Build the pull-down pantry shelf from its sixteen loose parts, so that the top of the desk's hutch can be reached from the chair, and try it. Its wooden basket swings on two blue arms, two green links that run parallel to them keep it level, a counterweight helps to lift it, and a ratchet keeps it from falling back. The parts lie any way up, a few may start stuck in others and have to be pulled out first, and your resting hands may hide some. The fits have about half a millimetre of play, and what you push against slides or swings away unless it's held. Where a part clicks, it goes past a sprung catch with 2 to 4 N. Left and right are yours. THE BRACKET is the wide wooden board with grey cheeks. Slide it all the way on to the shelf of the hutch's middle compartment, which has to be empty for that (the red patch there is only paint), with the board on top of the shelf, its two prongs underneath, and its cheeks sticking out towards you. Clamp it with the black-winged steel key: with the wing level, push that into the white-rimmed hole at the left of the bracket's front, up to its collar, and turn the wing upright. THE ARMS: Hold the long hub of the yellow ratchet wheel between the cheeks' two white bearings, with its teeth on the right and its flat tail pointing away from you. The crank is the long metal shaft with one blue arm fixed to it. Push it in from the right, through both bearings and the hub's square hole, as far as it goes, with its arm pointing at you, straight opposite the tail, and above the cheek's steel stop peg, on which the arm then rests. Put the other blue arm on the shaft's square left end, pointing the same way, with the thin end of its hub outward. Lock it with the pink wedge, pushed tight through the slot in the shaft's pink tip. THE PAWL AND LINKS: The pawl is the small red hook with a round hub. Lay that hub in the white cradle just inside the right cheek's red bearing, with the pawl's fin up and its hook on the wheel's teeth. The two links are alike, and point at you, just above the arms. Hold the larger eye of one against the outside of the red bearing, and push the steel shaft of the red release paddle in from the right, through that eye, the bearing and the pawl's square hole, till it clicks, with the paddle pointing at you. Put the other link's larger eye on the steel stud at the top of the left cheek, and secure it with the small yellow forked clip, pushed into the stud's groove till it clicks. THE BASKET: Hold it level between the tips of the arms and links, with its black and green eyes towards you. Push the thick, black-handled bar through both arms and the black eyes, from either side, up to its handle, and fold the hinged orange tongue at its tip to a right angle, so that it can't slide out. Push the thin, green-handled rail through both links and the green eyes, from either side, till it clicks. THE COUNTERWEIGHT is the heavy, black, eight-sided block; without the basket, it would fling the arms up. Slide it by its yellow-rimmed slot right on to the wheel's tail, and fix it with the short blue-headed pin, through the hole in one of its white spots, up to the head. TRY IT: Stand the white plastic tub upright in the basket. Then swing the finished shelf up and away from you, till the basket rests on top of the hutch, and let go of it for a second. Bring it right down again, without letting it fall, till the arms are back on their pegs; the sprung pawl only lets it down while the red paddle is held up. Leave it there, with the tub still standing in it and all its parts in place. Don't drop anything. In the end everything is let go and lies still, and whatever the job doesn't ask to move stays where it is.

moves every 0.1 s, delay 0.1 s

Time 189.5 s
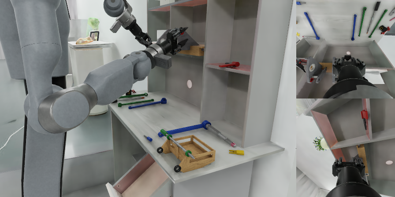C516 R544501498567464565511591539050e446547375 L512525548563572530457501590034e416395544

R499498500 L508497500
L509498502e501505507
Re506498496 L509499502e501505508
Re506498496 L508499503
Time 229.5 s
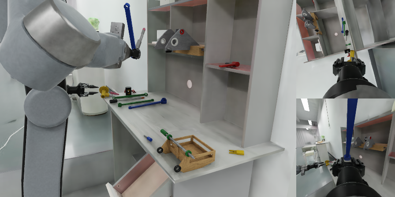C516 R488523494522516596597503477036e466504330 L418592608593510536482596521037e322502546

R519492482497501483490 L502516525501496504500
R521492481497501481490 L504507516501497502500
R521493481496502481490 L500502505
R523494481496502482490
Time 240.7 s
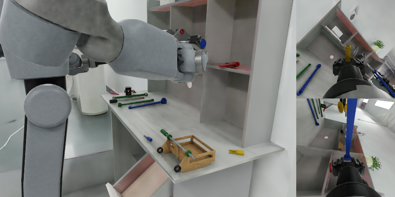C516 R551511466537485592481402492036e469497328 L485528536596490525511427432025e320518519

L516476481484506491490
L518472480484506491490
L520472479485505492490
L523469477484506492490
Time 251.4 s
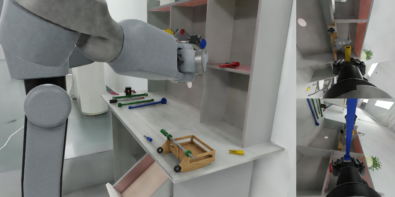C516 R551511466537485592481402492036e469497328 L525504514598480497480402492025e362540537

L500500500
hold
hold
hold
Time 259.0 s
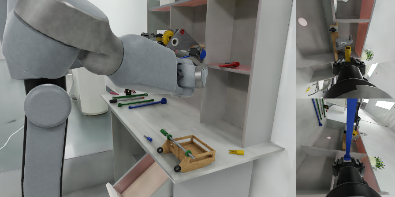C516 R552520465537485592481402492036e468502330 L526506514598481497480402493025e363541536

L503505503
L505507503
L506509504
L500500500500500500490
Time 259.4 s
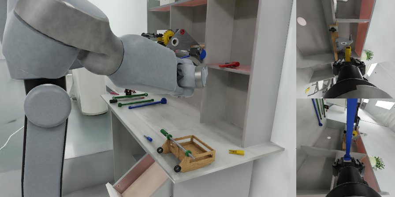C516 R552520465537485592481402492036e468502330 L527506515598479497479403493025e364541536

L500500500
hold
hold
hold
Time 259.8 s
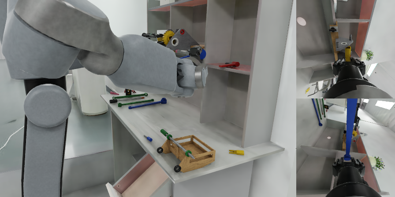C516 R552520465537485592481402492036e468502330 L527506515598480497479402493025e364541537

L500501500500502500490
L500502500499504500490
L500502500500504501490
L500502500500504501490
hold
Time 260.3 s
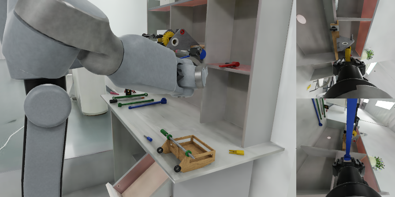C516 R552520465537485592481402492036e468502330 L527507514598480492480402495025e363540538

hold
hold
hold
L502501501
L504503502
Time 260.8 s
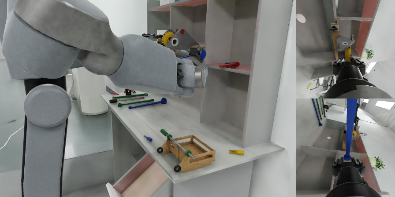C516 R552520465537485592481402492036e468502330 L527507514598480491480402495025e364539539

L505504503501500501490
L506505503
L506505503
L506506503501500501490
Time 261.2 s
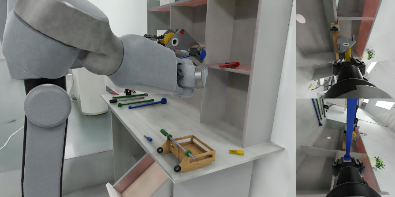C516 R552520465537485592481402492036e468502330 L529508516598481490481402494025e365539540

L506505502
L506505502
L503504501
hold
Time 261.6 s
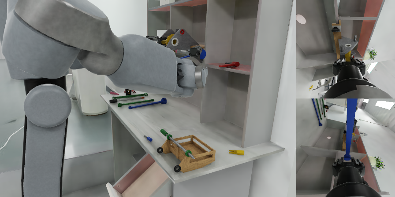C516 R552520465537485592481402492036e468502330 L531510516598482490481402493025e367540540

hold
hold
R500490502500499499490
R501481503
R502473504500499499490
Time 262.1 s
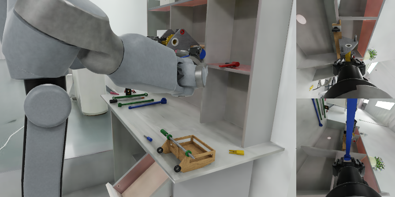C516 R551519465536486592481402492036e468501329 L531510516598482490481402493025e367540540

R501472505500498500490
R500482503
R500491501
R500498501
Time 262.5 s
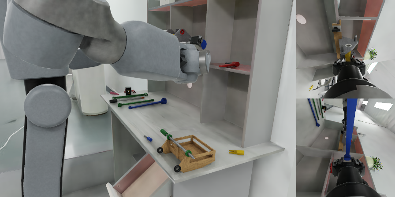C516 R552512466535486593481402492036e469498329 L531510516598482490481402493025e367540540

R500498501
R501498501
R501498501
R501498500
R501498500
R501498500
R500498502
R500498503
R499497504
R499498504
R497498507
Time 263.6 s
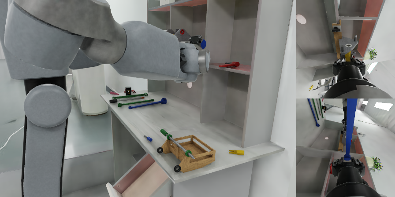C516 R551512467535486593481402492036e470499329 L531510516598482490481402493025e367540540

R496499509
R495499510
R496499510
R496498510
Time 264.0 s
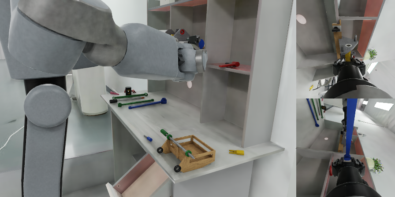C516 R550512470535486593481402492036e470501330 L531510516598482490481402493025e367540540

R495498510
R495499510
R495499510
R495498510
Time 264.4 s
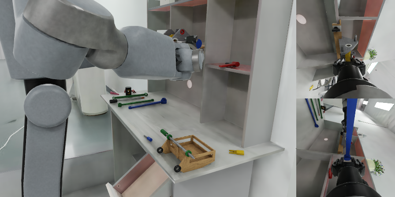C516 R549512474535486593481402492036e470503332 L531510516598482490481402493025e367540540

R495498510
R495499510
R496499510
R496499510
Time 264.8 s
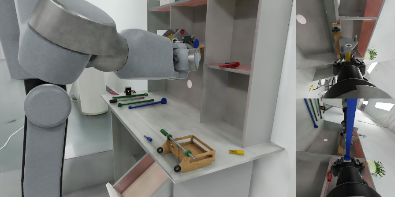C516 R547512478535486593481402492036e471505333 L531510516598482490481402493025e367540540

R496498510
R495498510
R495498510e499510506
R495499510e499511506
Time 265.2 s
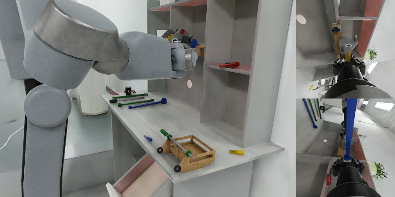C516 R545512481535486593481402493036e471508335 L531510516598482490481402493025e367540540

R496498509
R496498509
R495499510
R494499511
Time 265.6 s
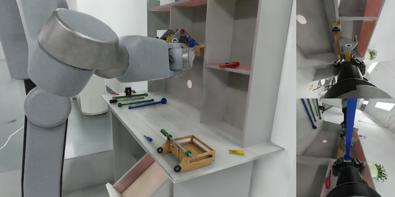C516 R544511484535486593481402492036e471510337 L531510516598482490481402493025e367540540

R494499510
R495499510
R495499510
R495499510
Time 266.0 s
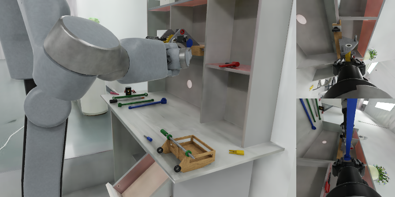C516 R542511488535486593481402492036e472513339 L531510516598482490481402493025e367540540

R495499510
R495499510
R495499510
R494500511
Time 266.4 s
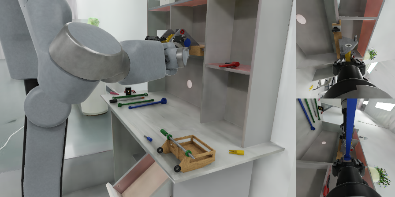C516 R541511491535486593481402492036e472515341 L531510516598482490481402493025e367540540

R494500511
R495500510
R495500510
R495499510
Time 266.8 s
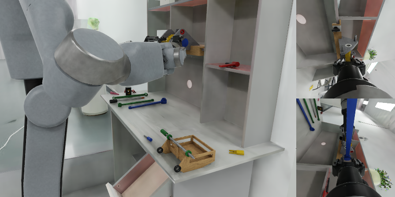C516 R539511495535486593481402492036e473517344 L531510516598482490481402493025e367540540

R495499510
R495500510 L501500501501500500514
R494500511 L501501500501500500510
R494500511 L500501500501500500508
